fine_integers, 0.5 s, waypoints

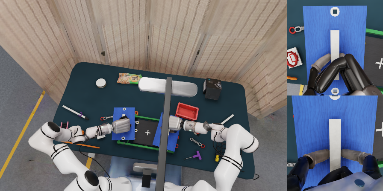R 349 -117 124, -6 5 -100, 21 98 3, 18, tips 14 96 115, 4 117 149, -8 77 94, -25 82 78, -43 75 77. L 368 167 127, 28 3 -96, 11 -99 0, 17, tips 17 96 114, 44 113 140, 34 76 79, 51 74 70, 61 80 51. Camera 14 26 1205, 46 3 -89, 10 -99 2
34939,-11743,12385,-3172,-30595,-624,1777,1418,9595,11542,447,11658,14894,-804,7747,9397,-2472,8170,7754,-4311,7535,7696,36814,16684,12720,-30915,-1702,-4428,1732,1721,9615,11361,4389,11260,13964,3423,7568,7878,5098,7445,6991,6078,8041,5117

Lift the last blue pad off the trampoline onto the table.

45544,-9105,17172,-12155,-30136,-3640,0,1417,9590,11556,447,11660,14895,-804,7747,9397,-2472,8170,7754,-4311,7535,7696,45995,28532,12139,-28239,-11019,-4326,0,1723,9613,11366,4388,11258,13963,3423,7568,7878,5098,7445,6991,6078,8041,5117
